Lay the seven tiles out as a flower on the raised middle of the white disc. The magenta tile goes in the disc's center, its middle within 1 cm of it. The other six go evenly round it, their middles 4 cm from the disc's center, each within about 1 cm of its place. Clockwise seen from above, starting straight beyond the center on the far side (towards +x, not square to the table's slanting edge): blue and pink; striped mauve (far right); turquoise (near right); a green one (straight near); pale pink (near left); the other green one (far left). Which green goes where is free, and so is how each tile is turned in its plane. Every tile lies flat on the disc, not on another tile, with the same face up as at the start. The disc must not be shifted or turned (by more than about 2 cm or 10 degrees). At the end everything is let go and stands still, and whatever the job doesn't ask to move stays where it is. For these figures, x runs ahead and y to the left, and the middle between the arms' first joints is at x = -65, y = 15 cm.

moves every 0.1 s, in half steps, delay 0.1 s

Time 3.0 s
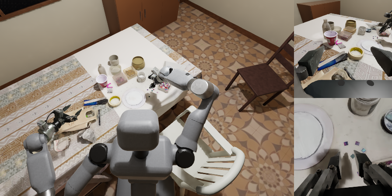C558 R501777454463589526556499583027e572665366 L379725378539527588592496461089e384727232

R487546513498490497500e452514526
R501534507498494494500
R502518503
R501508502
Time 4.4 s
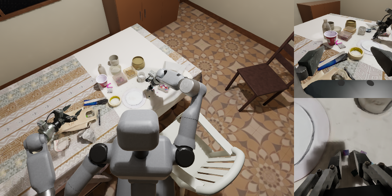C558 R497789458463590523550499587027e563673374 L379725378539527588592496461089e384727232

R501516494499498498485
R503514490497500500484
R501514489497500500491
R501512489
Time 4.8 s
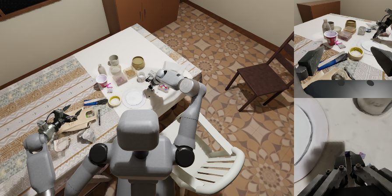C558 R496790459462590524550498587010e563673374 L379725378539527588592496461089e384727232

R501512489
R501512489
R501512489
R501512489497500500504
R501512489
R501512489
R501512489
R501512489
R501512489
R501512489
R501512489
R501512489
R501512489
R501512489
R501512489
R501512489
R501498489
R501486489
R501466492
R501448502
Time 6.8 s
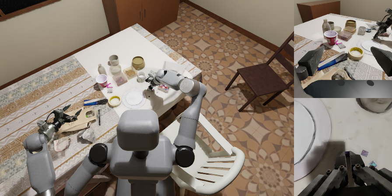C558 R497788457463590522549499587010e563672373 L379725378539527588592496461089e384727232

R499462506
R498482504
R497494500
R498494501
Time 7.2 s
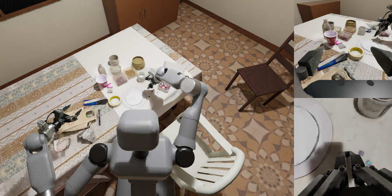C558 R497784457463590522550499587010e563670372 L379725378539527588592496461089e384727232

R498496501
R498496501
R498496501
R498496501
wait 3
R485490494500504500500
R468480489500510500500
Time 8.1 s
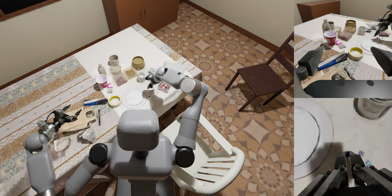C558 R496783457463590523551499586010e563669372 L379725378539527588592496461089e384727232

R433478474500516500500
R408484461500520500500
R392498451499520498500
R396508453499520498500
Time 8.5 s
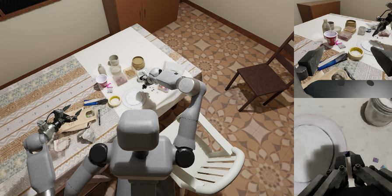C558 R481779452467590529565499576010e558666371 L379725378539527588592496461089e384727232

R415520461500520500500
R435530470500522500500
R463534479499516498500
R476532486499510498500
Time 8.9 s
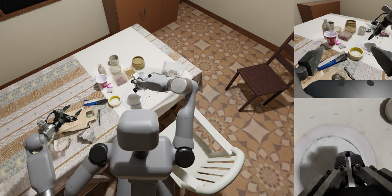C558 R468784446472590533576499565010e550667373 L379725378539527588592496461089e384727232

R492524496500506500500e512534516
R495516497e524534517
R496508495498500501516
R498502497500500500516
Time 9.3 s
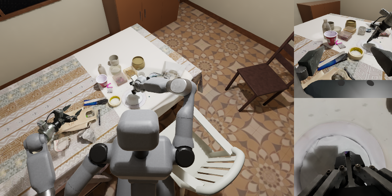C558 R467787446473590534578499563013e550671375 L379725378539527588592496461089e384727232

R500500500500500500513
R499502498500500500505e507508502
hold
hold
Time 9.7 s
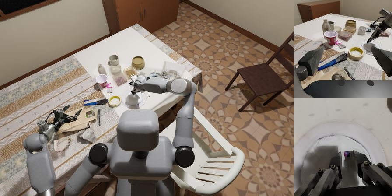C558 R467787446473590534578499563025e551672375 L379725378539527588592496461089e384727232

hold
hold
R500490500
R500480500
R523468513501502502496
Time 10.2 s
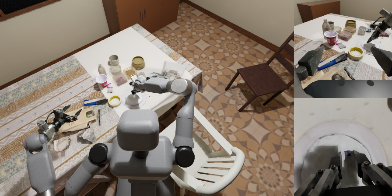C558 R467786446474590534578499563025e552671375 L379725378539527588592496461089e384727232

R546464522501504502500
R582474539500510500500
R606484546500512500500
R619494553502512499500
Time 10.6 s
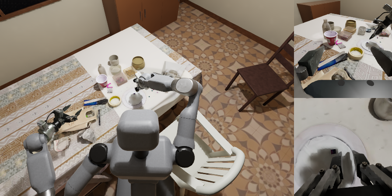C558 R480781451475590535580499560022e560669373 L379725378539527588592496461089e384727232

R621500555502514499500
R597508545500514500500
R577512536500514500500
R547516521500510500500e498494497
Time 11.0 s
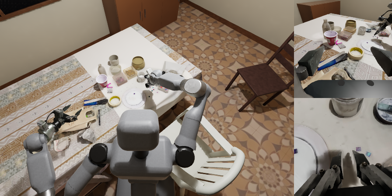C558 R500782460478590537585499553022e568670371 L379725378539527588592496461089e384727232

R531516513500506500500e486488498
R517508509
R509500508
R501496504
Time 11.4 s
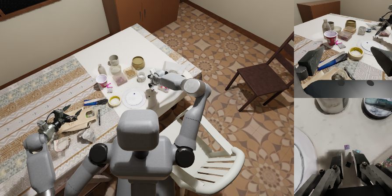C558 R504784461479590538586499550022e567669371 L379725378539527588592496461089e384727232

R500498503
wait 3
R496514511
R491530520500498500500
R493534513
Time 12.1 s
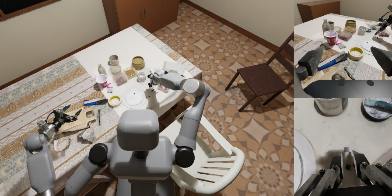C558 R503786463479590538586499551022e566670372 L379725378539527588592496461089e384727232

R498526504
R500516500e487498503
R502510499e486494501
R503506500502500499489
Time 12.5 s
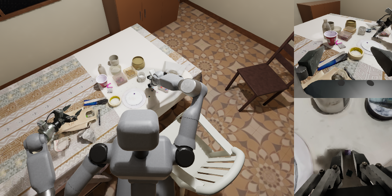C558 R502790464478590538586499551022e564673373 L379725378539527588592496461089e384727232

R504508499500500500489
R502508496497498500487
R500506497499498498492
R500504497
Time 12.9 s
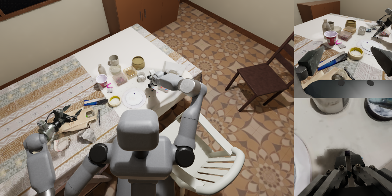C558 R502790464478590538586499551010e563672374 L379725378539527588592496461089e384727232

R502506496
R501506494
R501496494498500501504
R501486494
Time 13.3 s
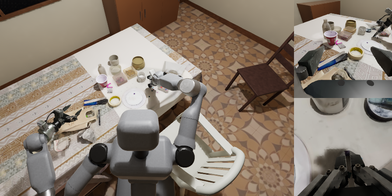C558 R502790464478590538586499552010e563672373 L379725378539527588592496461089e384727232

R500466497
R498448504
R497460505
R497480505e492486493
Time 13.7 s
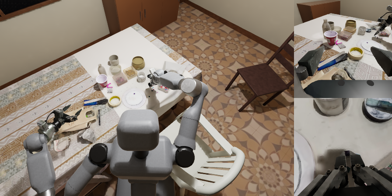C558 R503784464478590537586499552010e564669372 L379725378539527588592496461089e384727232

R497494502e492492499
R500494503
R498494504
R498494504
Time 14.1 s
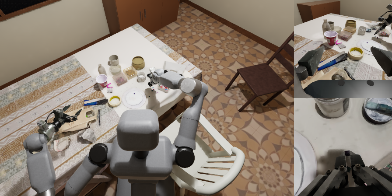C558 R503783464478590537586499552010e563668371 L379725378539527588592496461089e384727232

R498496504
R500496503
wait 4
R486490488500504500500
R471480477500508500500
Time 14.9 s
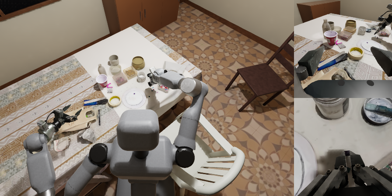C558 R503783464479590538587499549010e562667371 L379725378539527588592496461089e384727232

R438480447500512500500
R418484430499516498500
R406498414499514498500
R407506418502516499500e488518514
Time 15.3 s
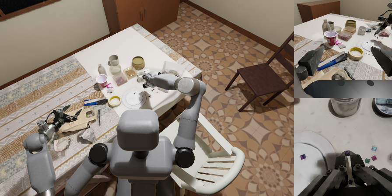C558 R489779453484590541593500538010e558664370 L379725378539527588592496461089e384727232

R427522428499516498500e500544526
R430532438495514504500
R460534463498512501500
R474534474498508501500e506556526
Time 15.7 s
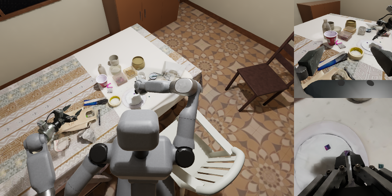C558 R477783442490590543597499526011e556670374 L379725378539527588592496461089e384727232

R489528486e517554522
R493520491
R496510495498500501516
R500502500500500500516e523538510
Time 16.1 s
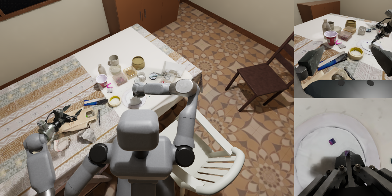C558 R476787440490590542597499524013e557677377 L379725378539527588592496461089e384727232

R500500500500500500513e523536510
R495504494497500502505
hold
hold
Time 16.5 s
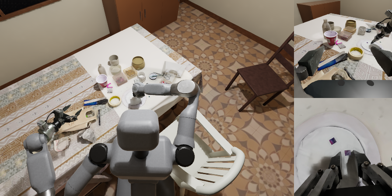C558 R476787440490590542597499524025e559680378 L379725378539527588592496461089e384727232

hold
hold
hold
hold
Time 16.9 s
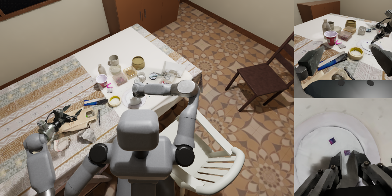C558 R476787440490590542597499525025e559680378 L379725378539527588592496461089e384727232

hold
hold
R501490502
R501480502
R520468515500504500500e536522500
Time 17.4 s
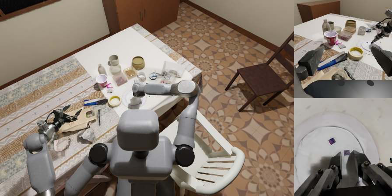C558 R476786440490590542597499525025e562681378 L379725378539527588592496461089e384727232

R540464527500506500500e553534499
R568478543500512503500
R589486557500516503500
R604496563501516502500e561532487
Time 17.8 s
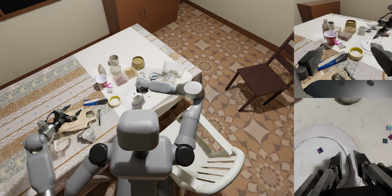C558 R489780448493590543598499518025e570685376 L379725378539527588592496461089e384727232

R606502566500516500500e558540489
R583514546497516502500
R565514540501516502500
R539516523500512500500
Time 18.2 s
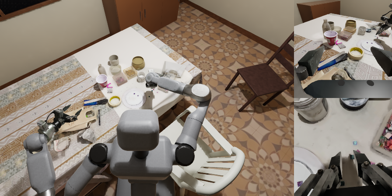C558 R507781459498590544600499507025e578690375 L379725378539527588592496461089e384727232

R524518514500510500500
R509512505e504522502
R503506500e504518502
R496502498
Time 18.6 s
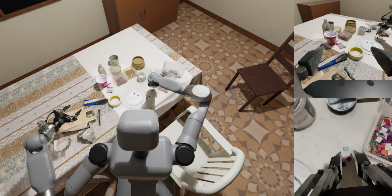C558 R510783461500590544600499503025e579693375 L379725378539527588592496461089e384727232

hold
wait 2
R499516508498498501500
R497532518498496501500
R500534513
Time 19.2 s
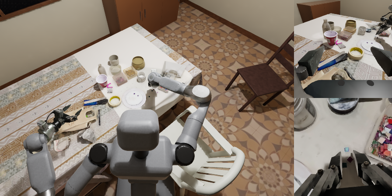C558 R509786463498590544600500505025e579695375 L379725378539527588592496461089e384727232

R501526502
R499516498
R499512498
R499510498502500499486e501516502
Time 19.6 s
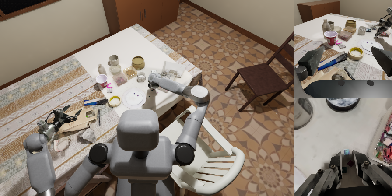C558 R509789463498590543600500505025e579697376 L379725378539527588592496461089e384727232

R500510500500500500486e501516502
R496508495498500501484
R496506495497500500491
R496506495
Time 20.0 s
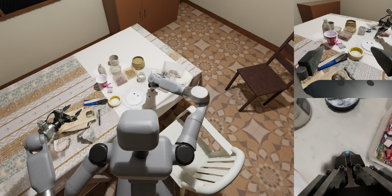C558 R510790464499590544600499504009e579698376 L379725378539527588592496461089e384727232

R496506495
R498506494
R498504494
R499496496
R499486496
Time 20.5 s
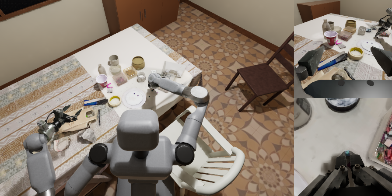C558 R509790464499590543600499504009e578698376 L379725378539527588592496461089e384727232

R499466498
R501446504
R502456509
R502478509e507500497
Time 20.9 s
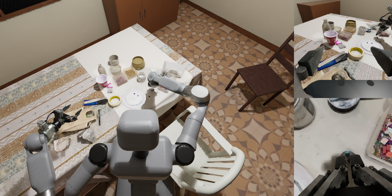C558 R509784463499591543600499505010e579696376 L379725378539527588592496461089e384727232

R502492503
R500494503
R501492504
R502492506
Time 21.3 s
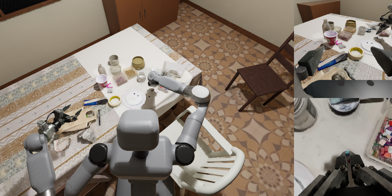C558 R509784463499591542600499505010e579696375 L379725378539527588592496461089e384727232

R502494506
R502496503
R502498503
hold
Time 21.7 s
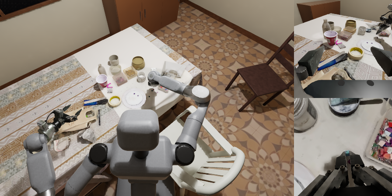C558 R509783463499590543600499505010e579696375 L379725378539527588592496461089e384727232

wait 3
R486490486
R472482474
R440480448
R421484427
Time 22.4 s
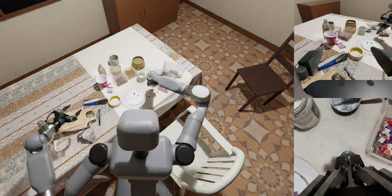C558 R505780459500590543600499503010e578695376 L379725378539527588592496461089e384727232

R410492416e476514512
R410496416e471522515
R409510414
R410516413
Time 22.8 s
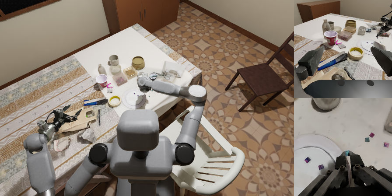C558 R488779443500590544600499503010e572696378 L379725378539527588592496461089e384727232

R427524428
R442528444
R466532463e479534509
R480532475e488536507
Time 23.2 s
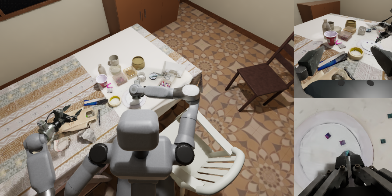C558 R477783433499590544600499504010e565699381 L379725378539527588592496461089e384727232

R489526483
R494516489
R496508495500500500517
R496504495500498500517
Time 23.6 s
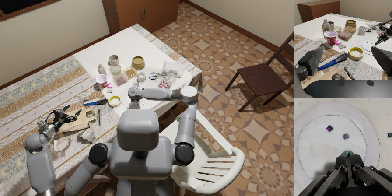C558 R476787431499590543600499504012e564702382 L379725378539527588592496461089e384727232

R499504496500498500514
R500504497500500500505
R502504496
R500502497
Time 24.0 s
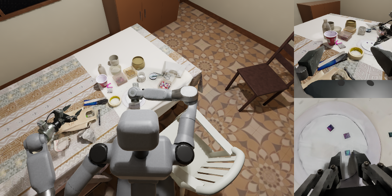C558 R475787431499590544600499504026e564702382 L379725378539527588592496461089e384727232

hold
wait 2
R500492500
R500480500
R519470508500504500500
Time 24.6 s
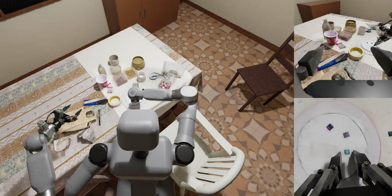C558 R476786431499590543600499504026e565702381 L379725378539527588592496461089e384727232

R539464517501508502500
R571472531501516502500
R590480539500520500500
R601488543500524500500
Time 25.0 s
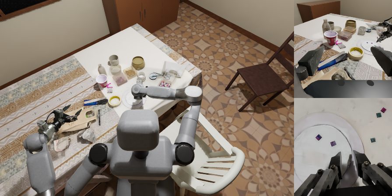C558 R488781435503590543600499495026e572700379 L379725378539527588592496461089e384727232

R602492544501524502500
R603500543500524500500
R603504543500524500500
R586508537500524500500
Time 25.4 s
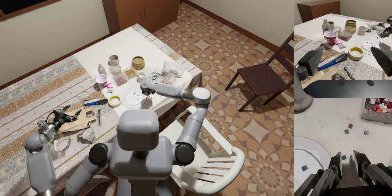C558 R509781443510590542598499479026e581700375 L379725378539527588592496461089e384727232

R569510529500524500500
R542512518500518500500
R526514510500514500500
R511510504500508500500
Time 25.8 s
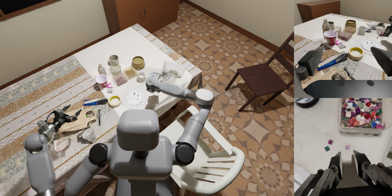C558 R518783447515590541594499467026e585701373 L379725378539527588592496461089e384727232

R505504503
hold
hold
R502514512
R503530520
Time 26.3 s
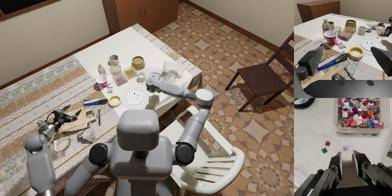C558 R519784448516590541594499465026e584702374 L379725378539527588592496461089e384727232

R503532513
R502524503
R498514501
R498510501
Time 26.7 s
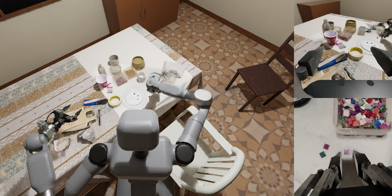C558 R519789450516590540594499465026e583704374 L379725378539527588592496461089e384727232

R500506503500502500486
R500508500500502500486
R500506500500500500484e503512500
R499506498500500500491e504512499
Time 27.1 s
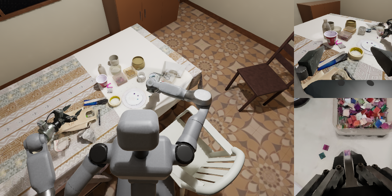C558 R520790450517590541593499464011e583705374 L379725378539527588592496461089e384727232

R498504497
R498504497
R499504496
R499504496
R498494497
R498484497
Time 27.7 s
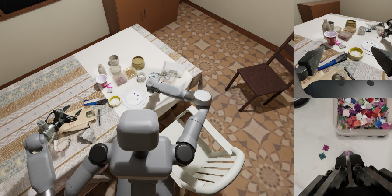C558 R519790450517590541593499464010e583705374 L379725378539527588592496461089e384727232

R499464498
R499446506
R499458508
R499480506
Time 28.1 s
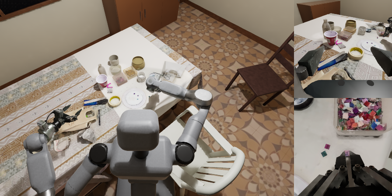C558 R519784450517590540593499464010e584703374 L379725378539527588592496461089e384727232

R501492502
R501494502
R501494504
R501494504
R501494502
R501496502
hold
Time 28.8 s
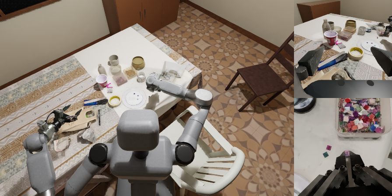C558 R519783450517590540593499464010e583702374 L379725378539527588592496461089e384727232

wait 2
R481492495500494500500
R460484488500490500500
R419482475500482500500
R393484468500476500500
